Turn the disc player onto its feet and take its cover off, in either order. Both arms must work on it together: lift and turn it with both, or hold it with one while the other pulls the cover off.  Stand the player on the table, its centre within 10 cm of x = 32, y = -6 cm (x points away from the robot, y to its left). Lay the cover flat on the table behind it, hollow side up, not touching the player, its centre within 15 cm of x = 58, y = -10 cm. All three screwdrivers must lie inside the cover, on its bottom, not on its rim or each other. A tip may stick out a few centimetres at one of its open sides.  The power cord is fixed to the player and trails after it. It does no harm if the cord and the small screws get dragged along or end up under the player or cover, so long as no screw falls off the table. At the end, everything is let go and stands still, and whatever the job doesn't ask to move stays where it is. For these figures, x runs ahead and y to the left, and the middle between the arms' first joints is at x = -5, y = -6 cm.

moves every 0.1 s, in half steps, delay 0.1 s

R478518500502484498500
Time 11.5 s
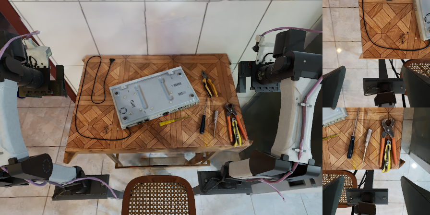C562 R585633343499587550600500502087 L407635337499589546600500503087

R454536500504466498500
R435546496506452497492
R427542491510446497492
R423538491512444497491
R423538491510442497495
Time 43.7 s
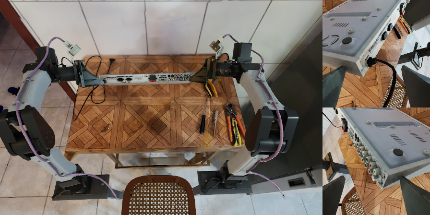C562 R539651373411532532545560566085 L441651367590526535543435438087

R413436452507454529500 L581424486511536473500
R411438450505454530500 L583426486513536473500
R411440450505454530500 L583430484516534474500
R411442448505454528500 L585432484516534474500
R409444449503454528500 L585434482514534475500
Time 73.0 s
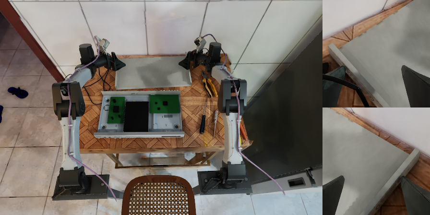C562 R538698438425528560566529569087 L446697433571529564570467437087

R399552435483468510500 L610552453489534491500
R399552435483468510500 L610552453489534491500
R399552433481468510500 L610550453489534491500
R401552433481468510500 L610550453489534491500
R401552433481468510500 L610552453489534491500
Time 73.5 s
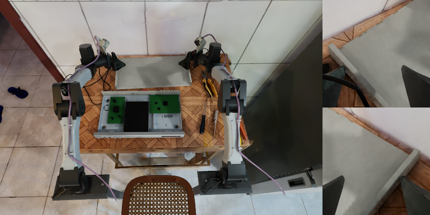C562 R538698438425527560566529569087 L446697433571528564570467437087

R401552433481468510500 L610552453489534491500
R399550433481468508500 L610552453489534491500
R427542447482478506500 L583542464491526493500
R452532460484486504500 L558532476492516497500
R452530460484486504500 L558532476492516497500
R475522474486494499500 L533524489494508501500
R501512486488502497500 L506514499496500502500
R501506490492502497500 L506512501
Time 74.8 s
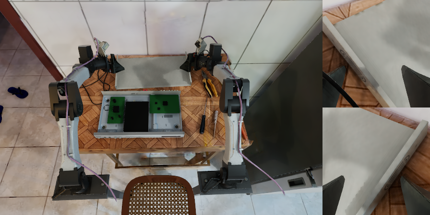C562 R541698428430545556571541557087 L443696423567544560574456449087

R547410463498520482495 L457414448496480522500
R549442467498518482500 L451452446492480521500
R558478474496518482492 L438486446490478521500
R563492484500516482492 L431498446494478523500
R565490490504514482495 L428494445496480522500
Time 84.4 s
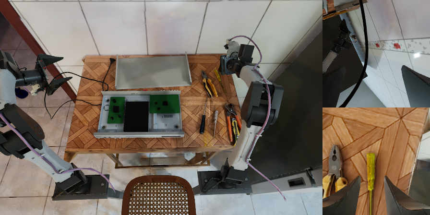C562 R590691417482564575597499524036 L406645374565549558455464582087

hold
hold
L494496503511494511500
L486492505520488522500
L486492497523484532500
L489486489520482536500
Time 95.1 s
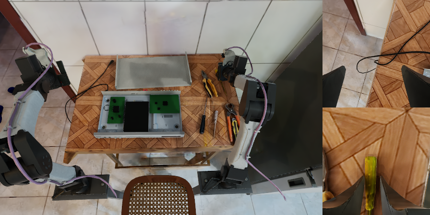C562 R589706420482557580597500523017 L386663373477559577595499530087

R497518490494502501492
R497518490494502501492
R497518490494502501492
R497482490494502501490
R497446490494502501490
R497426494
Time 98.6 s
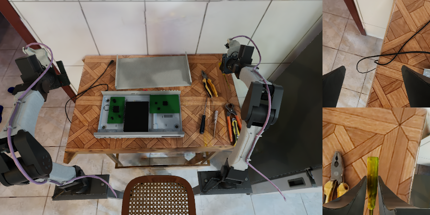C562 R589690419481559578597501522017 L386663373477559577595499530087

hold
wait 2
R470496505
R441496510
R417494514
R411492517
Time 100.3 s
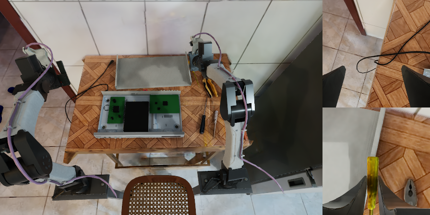C562 R544692424479562576596500527017 L386663373477559577595499530087

R424474529506508503490
R427484533506508503490
R431494539506508503490
R454520545506508503490
R474542547504508504490
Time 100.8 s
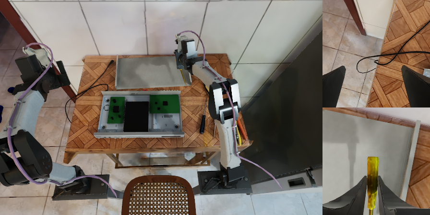C562 R527694429479561576596500527017 L386663373477559577595499530087

R489552549504508502490
R496530543506506503490
R497502532508506503490
R499494528511504505490
R499512526508504503490
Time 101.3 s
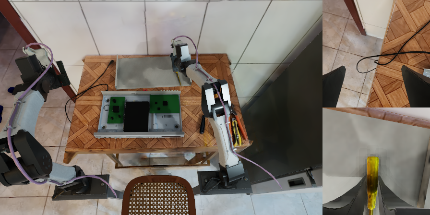C562 R525705434481562576597499525017 L386663373477559577595499530087

R500520522506504503490
R501528514
R503528510500504502514
R504528504498504500513
R506528503498504500510
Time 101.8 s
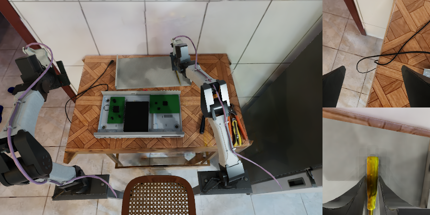C562 R525705436481559579597499524028 L386663373477559577595499530087

R504528502
R502528500
R502528500
R507482485
R509436473
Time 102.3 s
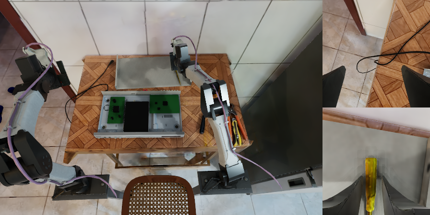C562 R525705437481558579597499524028 L386663373477559577595499530087

R516392456
R519348448
R509352473511502505500
R518350474519504506500
R530372457517508506500
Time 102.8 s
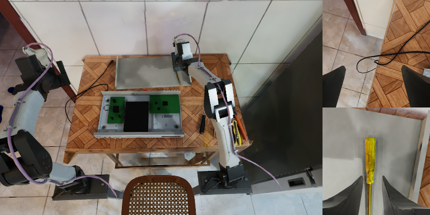C562 R528697428483565574597499523028 L386663373477559577595499530087

R529398463515508505500
R536408460515512505500
R546418453517514504500
R557424440515518505500
R558422438517518504500
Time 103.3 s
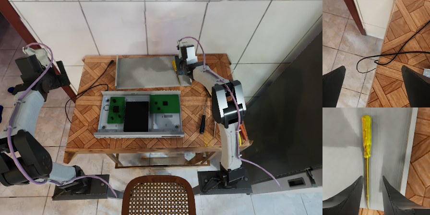C562 R533695415486566574598499519028 L386663373477559577595499530087

R563422442518520504500
R567426441518520504500
R569432441517520504500
R568436439515520505500
R567438441516522502500
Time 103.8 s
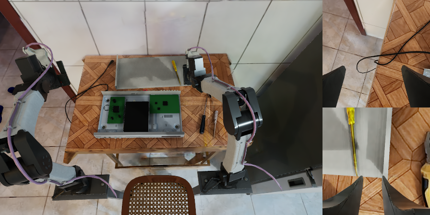C562 R544694399493566575599499511028 L386663373477559577595499530087

R565438442516522502500
R565442442516520502500
R567444441517520504500
R567446441517520504500
R564450440516520502500
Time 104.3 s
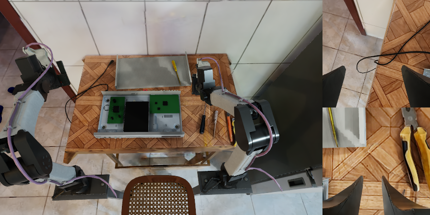C562 R554694384500565576600498501028 L386663373477559577595499530087

R562452440516520502500
R562456440516520502500
R562458440516520502500
R562460440516520502500
R559462444514520501500
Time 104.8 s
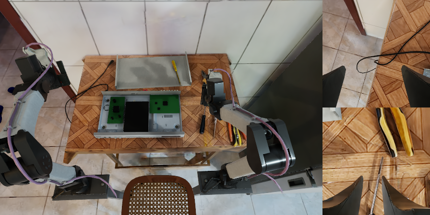C562 R565694369508564576600498492028 L386663373477559577595499530087

R554464453514518501500
R546466459514516501500
R543472462512514501500
R537474468510512501500
R530474477510510501500
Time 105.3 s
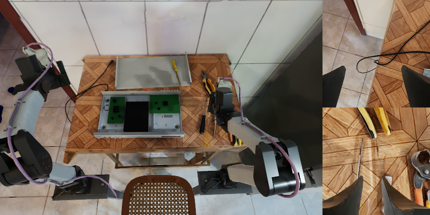C562 R572693360513562577599499484028 L386663373477559577595499530087

R525474484510510501505
R523474484508508501505
R523474484508508501500
R523474484510508501500
R521474486510508501500
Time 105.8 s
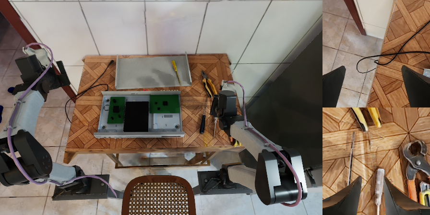C562 R575693356515563577598499482033 L386663373477559577595499530087

R521478486510508499500
R517476490510506499500
R516476494510506499500
R514474499510506501500
R514474499510506499500
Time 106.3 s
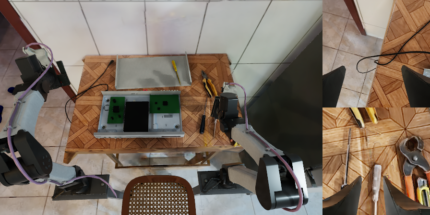C562 R576693355516562576598499481033 L386663373477559577595499530087

R514474499510506499500
R514474499510506499500
R512480499508504499500
R506490499
R502498498
hold
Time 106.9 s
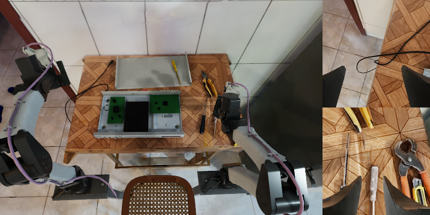C562 R577690355518559579598499479033 L386663373477559577595499530087

hold
hold
hold
R500516498
R499532494500502500500
R499544492
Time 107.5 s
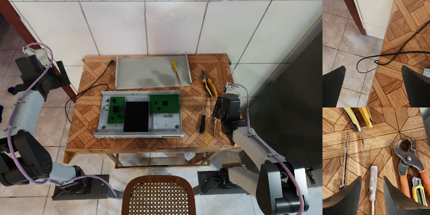C562 R577692354518558579598499478033 L386663373477559577595499530087

R497550492
R497564494
R498574496
R495568494494500501500
R495556492492500501500
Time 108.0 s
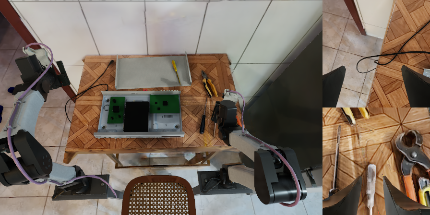C562 R578703353519558579597499477033 L386663373477559577595499530087

R496532498
R494518503
R494512501
R494512499
R494512499
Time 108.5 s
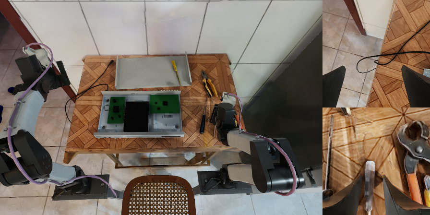C562 R578706353520559579597499476033 L386663373477559577595499530087

R494510499
R494510499498498500473
R496510498498498500473
R496510496496498500486
R495510494496498500492
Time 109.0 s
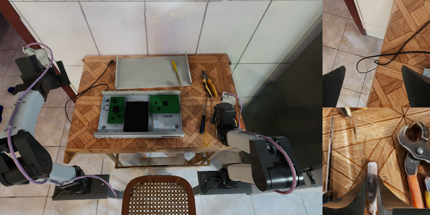C562 R578706353520558579597500476015 L386663373477559577595499530087

R495510494496498500492
R495510494496498500492
R495474494
R495438494
R496418502
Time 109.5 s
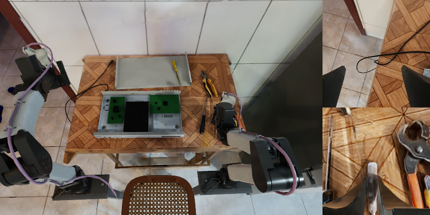C562 R578706350520563575597497476015 L386663373477559577595499530087

R494404523512498503490
R494396537518498504490
R493398533518498504490
R495418529518498504490
R495436527518498504490
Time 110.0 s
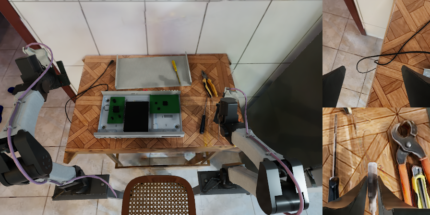C562 R578695350520564574597497476015 L386663373477559577595499530087

R496452522514498503490
R496458520512498503490
R496456520512498503490
R496456522512498503490
R498462520512500503490
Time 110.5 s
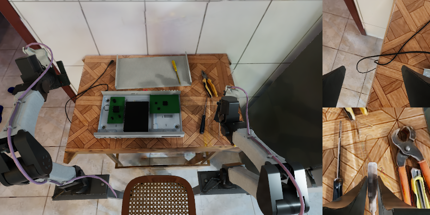C562 R578692351519562576597498477015 L386663373477559577595499530087

R499478512508500501490
R500492504
R500494502
R500496502
hold
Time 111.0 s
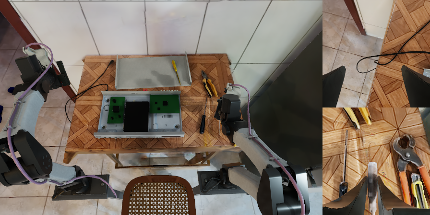C562 R577690353519559578597500477015 L386663373477559577595499530087

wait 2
R480498524500496500490
R460498548500492500490
R446502562498488500490
R443510560496490498490
R443512560496490498490
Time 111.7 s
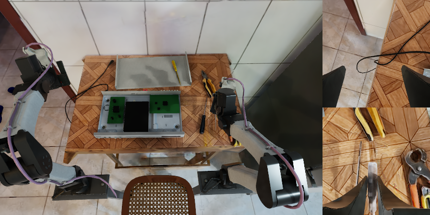C562 R570688362513558580599500484015 L386663373477559577595499530087

R446510562496492498490
R448510561496492498490
R446510562498492498490
R444512562498490498490
R443514560496490498490
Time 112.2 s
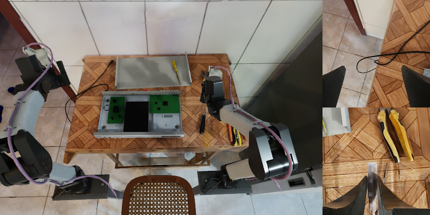C562 R558687376506558581600501492015 L386663373477559577595499530087

R444516562496490498490
R441516560496488498490
R439520558494486497490
R437524556494486497490
R439526554492484497490
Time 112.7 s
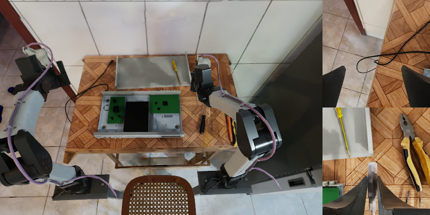C562 R546685392500556583600502499015 L386663373477559577595499530087

R439530552491484495490
R439528554491484495490
R437530554491484495490
R437530554491484495490
R437532554491484495490
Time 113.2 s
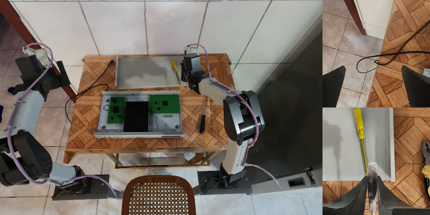C562 R534684406494556582600501507015 L386663373477559577595499530087

R435534555491482495490
R435534555491482495490
R435536553491482495490
R435536553491482495490
R439554552493484495490
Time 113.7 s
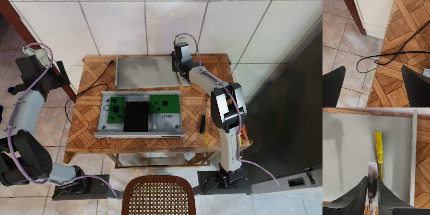C562 R523683420486557581599501516015 L386663373477559577595499530087

R445570554494486497490
R452586545489488495490
R467594529487490493490
R476592518489492495490
R483588514491494495490
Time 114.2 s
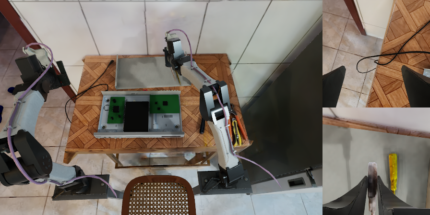C562 R515691431482557580598501521015 L386663373477559577595499530087

R485586513493496495490
R489590509493496495490
R490594505494496497490
R494586499492496497490
R495578494491498495490
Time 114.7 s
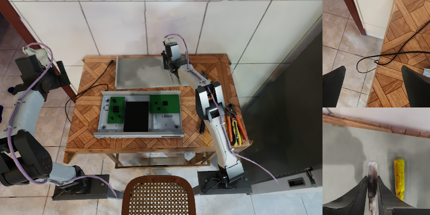C562 R513701434481557580597501522015 L386663373477559577595499530087

R497564492491498495514
R497554492494498497512
R497546492494498497509
R499548490494498497500
R499550488491498495500
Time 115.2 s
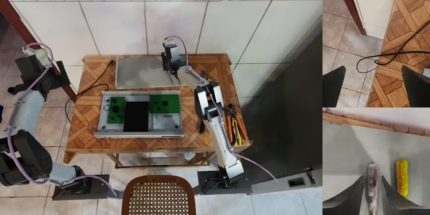C562 R513702434481556580597501522026 L386663373477559577595499530087

R501552488491498495500
R503506474491498495500
R506452463491498495500
R510394453
R511350447500500500500
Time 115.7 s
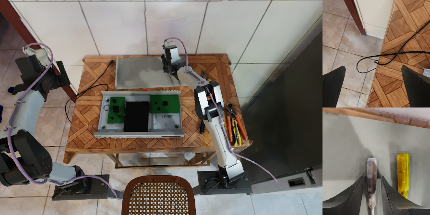C562 R515705429483563576597499523026 L386663373477559577595499530087

R503356468508502503500
R510370463513504507500
R524408441506508503500
R525440447502510502500
R529448447502514504500
